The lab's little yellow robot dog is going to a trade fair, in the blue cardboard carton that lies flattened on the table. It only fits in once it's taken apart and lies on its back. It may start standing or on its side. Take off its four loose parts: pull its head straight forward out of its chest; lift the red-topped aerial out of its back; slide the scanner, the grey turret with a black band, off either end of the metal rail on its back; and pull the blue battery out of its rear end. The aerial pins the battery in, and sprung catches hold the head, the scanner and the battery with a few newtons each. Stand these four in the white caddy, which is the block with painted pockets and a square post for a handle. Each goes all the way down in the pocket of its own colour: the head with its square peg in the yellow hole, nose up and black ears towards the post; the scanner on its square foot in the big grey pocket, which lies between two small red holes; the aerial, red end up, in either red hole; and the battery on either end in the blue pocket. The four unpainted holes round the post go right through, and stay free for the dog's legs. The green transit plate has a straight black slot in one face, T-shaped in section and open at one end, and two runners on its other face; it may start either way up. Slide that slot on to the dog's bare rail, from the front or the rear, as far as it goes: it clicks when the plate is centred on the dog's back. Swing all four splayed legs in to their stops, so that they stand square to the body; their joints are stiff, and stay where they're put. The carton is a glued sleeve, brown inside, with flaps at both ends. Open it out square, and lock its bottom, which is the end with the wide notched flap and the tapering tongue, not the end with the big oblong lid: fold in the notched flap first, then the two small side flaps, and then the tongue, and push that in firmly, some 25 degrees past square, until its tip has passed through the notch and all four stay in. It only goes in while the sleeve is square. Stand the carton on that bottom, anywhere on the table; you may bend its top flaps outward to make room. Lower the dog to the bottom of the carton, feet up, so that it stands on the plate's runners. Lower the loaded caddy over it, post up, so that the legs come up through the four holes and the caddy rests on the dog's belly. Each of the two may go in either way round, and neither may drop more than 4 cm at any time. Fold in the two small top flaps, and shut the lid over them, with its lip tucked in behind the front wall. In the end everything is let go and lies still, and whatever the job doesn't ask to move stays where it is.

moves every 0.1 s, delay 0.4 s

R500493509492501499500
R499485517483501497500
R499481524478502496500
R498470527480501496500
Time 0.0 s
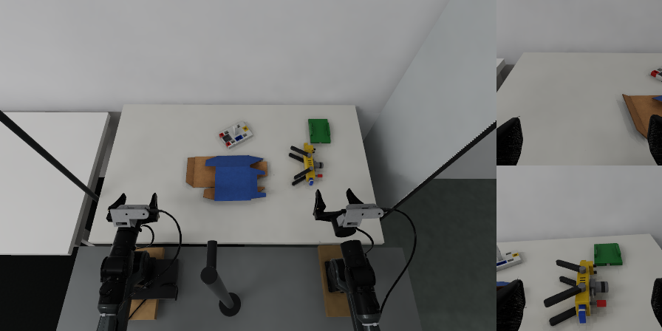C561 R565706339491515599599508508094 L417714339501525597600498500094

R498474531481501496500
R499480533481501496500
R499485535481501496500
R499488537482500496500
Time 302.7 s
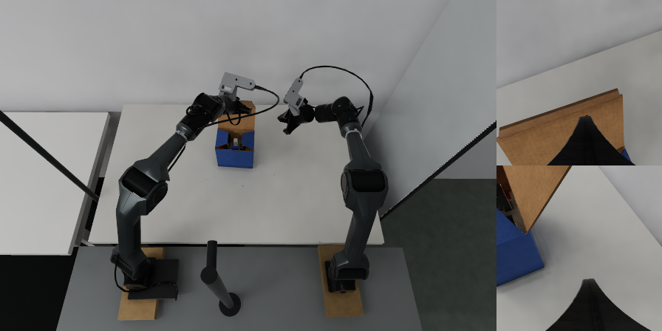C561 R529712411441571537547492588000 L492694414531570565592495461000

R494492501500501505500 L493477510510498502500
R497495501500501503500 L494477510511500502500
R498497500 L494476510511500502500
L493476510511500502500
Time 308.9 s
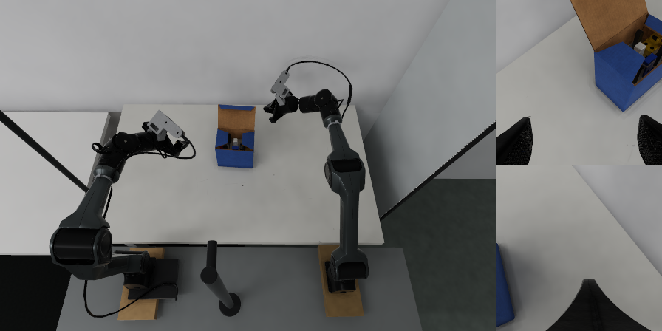C561 R517721429434566535546500589000 L445697383545566560573510433079

L510512498492501492500
L511512498492501492500
L509512499493501493500
L506509500494500494500
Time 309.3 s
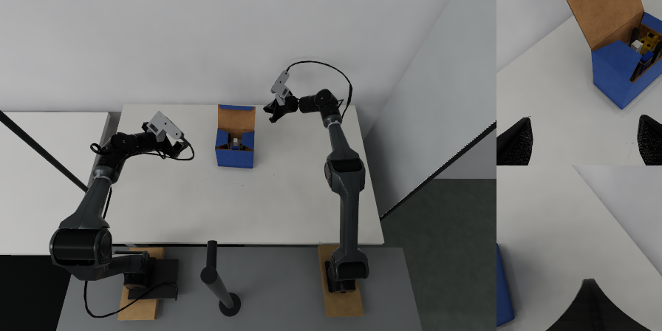C561 R517721429434566535546500589000 L445697382546566559572511432079

L504506500497500497500
L502502500
hold
hold
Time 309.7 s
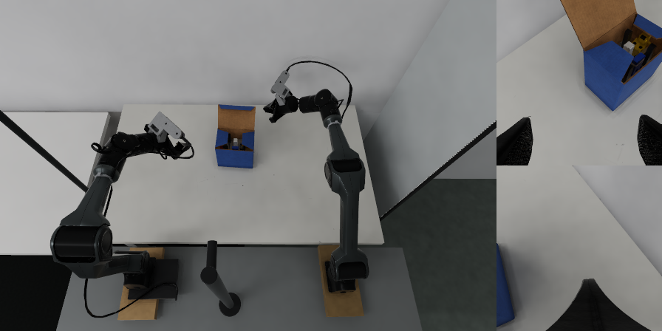C561 R517721429434566535546500589000 L447699382550566556572504431079

hold
R485498499501499500500
R470496498501498500500
R469496498
R471493495
R476491492498502501500
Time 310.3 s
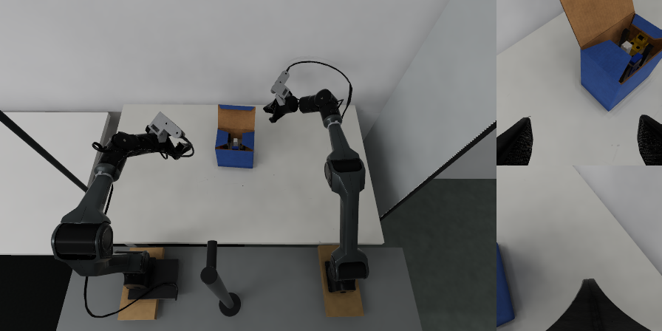C561 R517721429434566535546500589000 L447700382551567555572501431079

R488481485498503500500
R494469475498503500500
R496465467
R495468464
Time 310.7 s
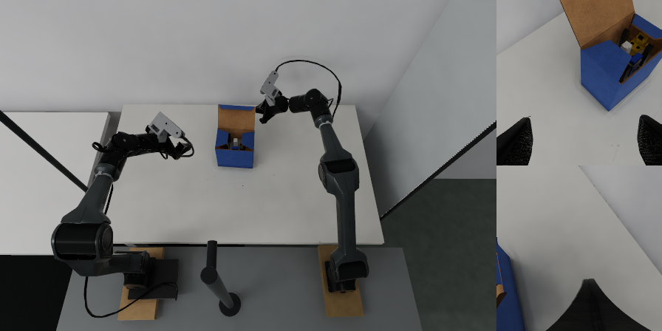C561 R508719427433566533543499590000 L447700382551567555572501431079

R494479472500500501500
R490487470
R486492465499499501500
R486494469
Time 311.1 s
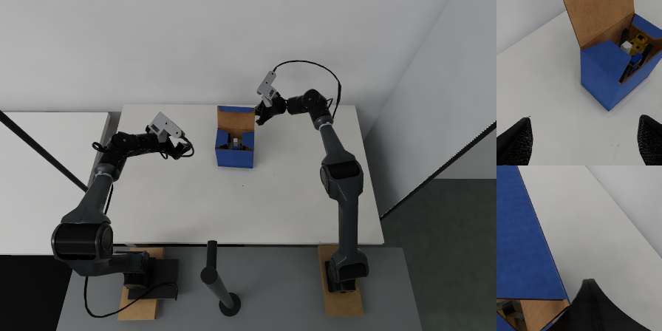C561 R506712419434568533545501589000 L447700382551567555572501431079

R483500468499498501500
R482507465
R484511470498499500500
R484515475499499500500
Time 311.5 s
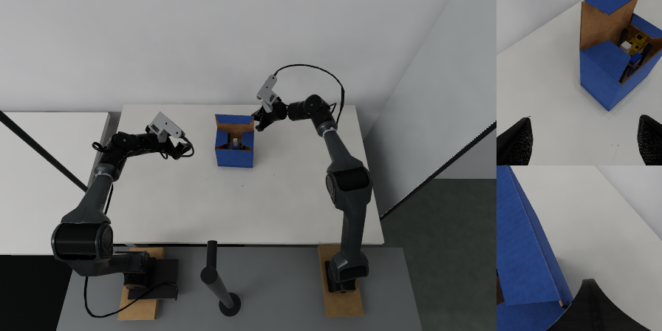C561 R505707409435568533547501589000 L447700382551567555572501431079

R484518479501500501500
R488521484
R489523486
R492524489499500499500
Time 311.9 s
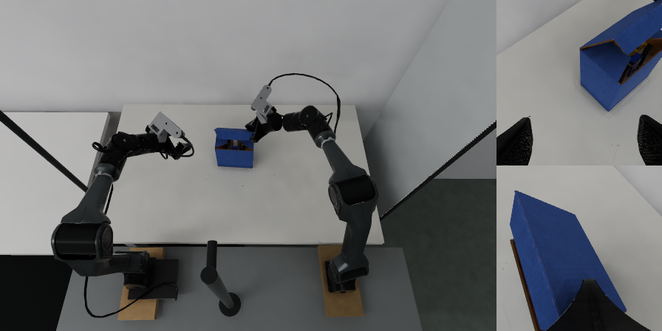C561 R500707398434568532545501589000 L447700382551567555572501431079

R494524491
R495521493
R496521494497498499500
R496521494497498499500
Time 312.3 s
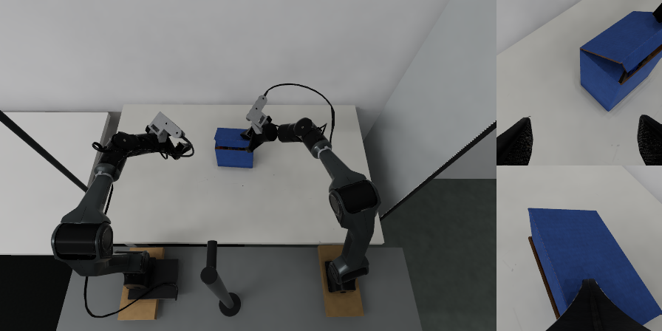C561 R497711393433566535546500589000 L447700382551567555572501431079

R497521494497498499500
R497522494497498499500
R497520495497498498500
R496521496498498499500
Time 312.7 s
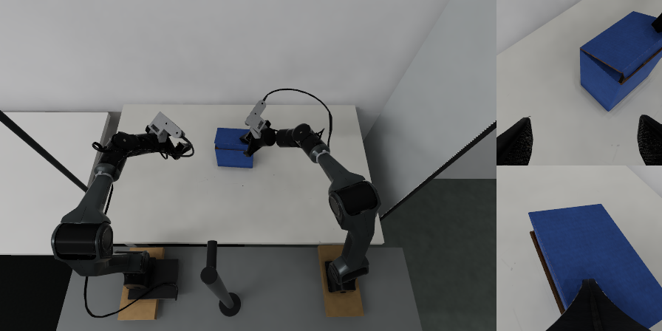C561 R496714391434565537548499588000 L447700382551567555572501431079

R496522497499497499500
R496520497499497499500
R497518497498497499500
R497518497496498498500
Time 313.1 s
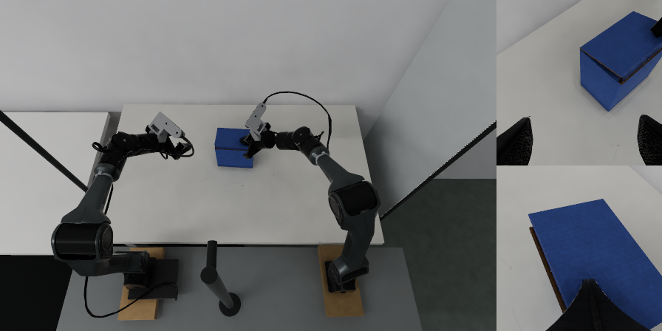C561 R496716391434565537548499588000 L447700382551567555572501431079

R498518497496498498500
R498518497495498498500
R498518496495498498500
R498515496496498499500
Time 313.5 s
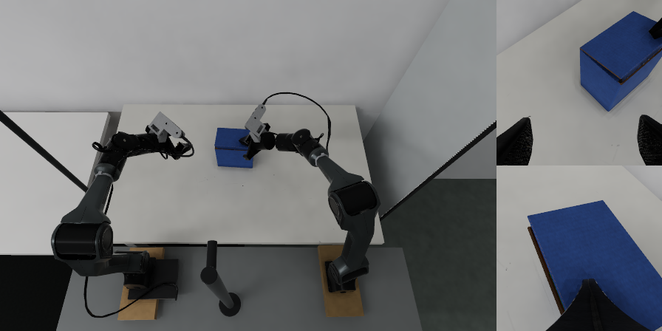C561 R495717391433563539548496588000 L447700382551567555572501431079

R498510496497498499500
R498506496
R498506497
R499505497
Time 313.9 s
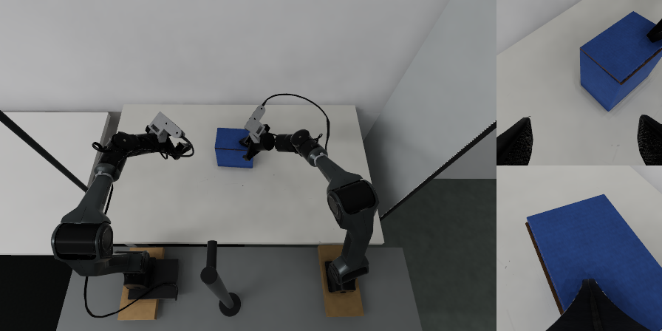C561 R495719391434564538548497588000 L447700382551567555572501431079

R500505497
R500505497
R500504498
R500504498
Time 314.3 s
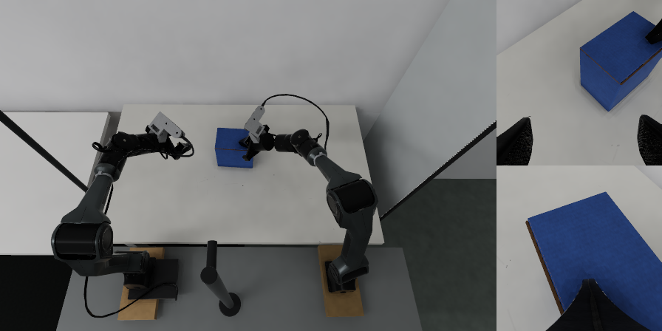C561 R495720391433565537547498588000 L447700382551567555572501431079

R500504498
R500504498
R500504498
R500503498
R500503498
R500503498
R500503498
R500503498
R500503499
R500503499
R501502499
R501502499
R501502499
R500502499
R500502499
R500502499
R500502499
R501502499
R504488500501500500500
R507474499502501501500
R512465498503501501500
R516455500505502501500
R523442501506504502540
R528430501507505504540
R526430497506505504540
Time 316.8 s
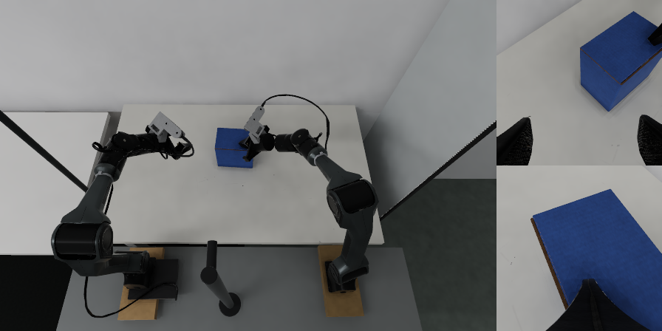C561 R495720389433566534546500589000 L447700382551567555572501431079

R522435495505503504540
R513448500506504504536
R507457507507504505520
R503462512508505506506
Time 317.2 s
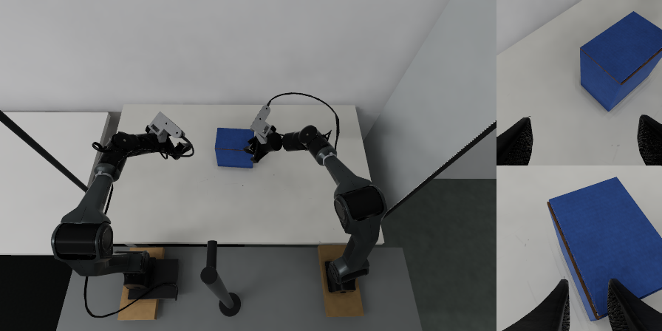C561 R502714384435570530543501590038 L447700382551567555572501431079

R502463515509506506500
R502463516509506506500
R501463516509506506500
R501469513508505505500
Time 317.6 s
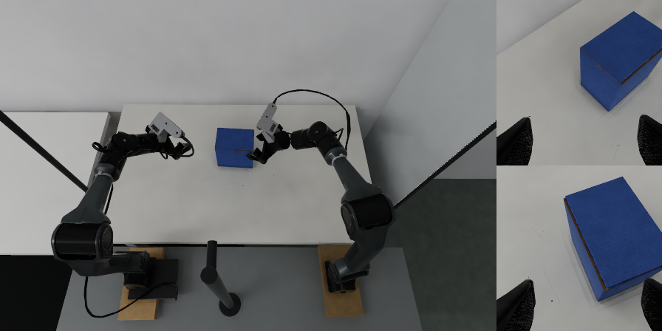C561 R506708380436572526541504591079 L447700382551567555572501431079

R500479510505504504500
R500489507503503503500
R500496505501502502500
R500499503
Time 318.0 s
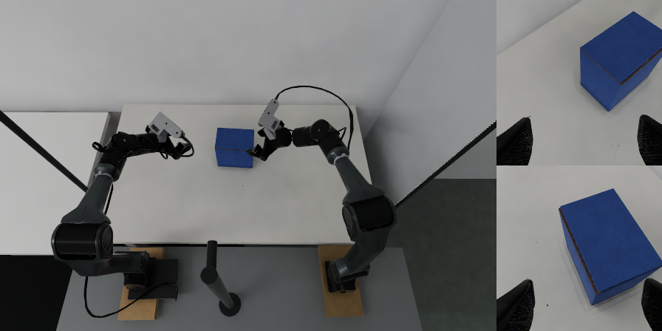C561 R507703381435569530543501590080 L447700382551567555572501431079

hold
hold
hold
hold
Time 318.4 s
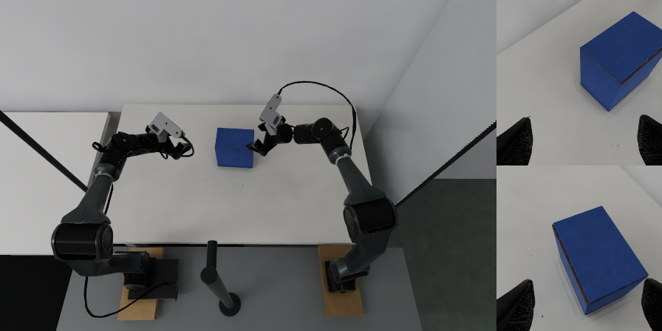C561 R506699383433566534546500589080 L447700382551567555572501431079

hold
hold
hold
hold
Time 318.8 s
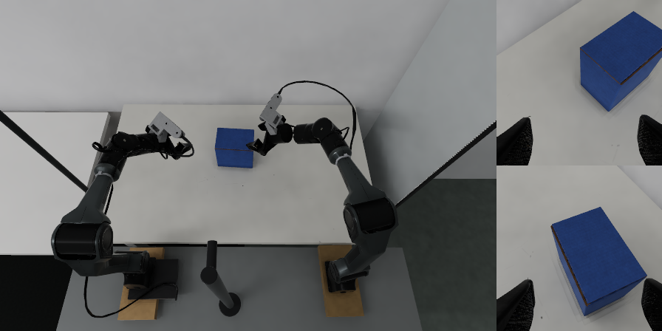C561 R506699384433566535546500589080 L447700382551567555572501431079

hold
hold
hold
hold
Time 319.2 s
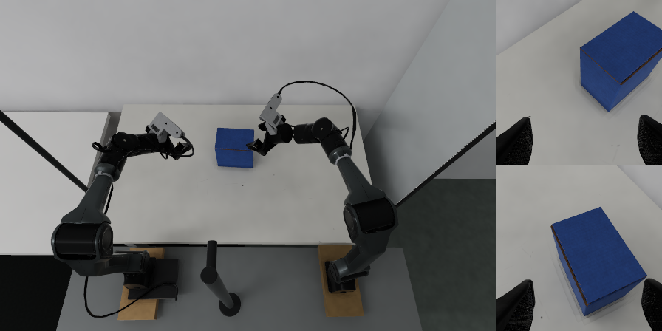C561 R506699384433566535546500589080 L447700382551567555572501431079

hold
hold
hold
hold
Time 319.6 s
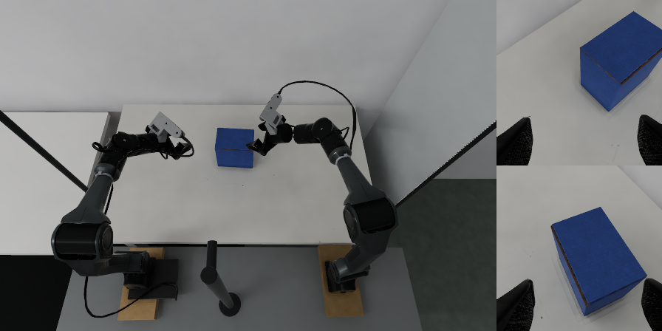C561 R506699384433566535546500589080 L447700382551567555572501431079

done
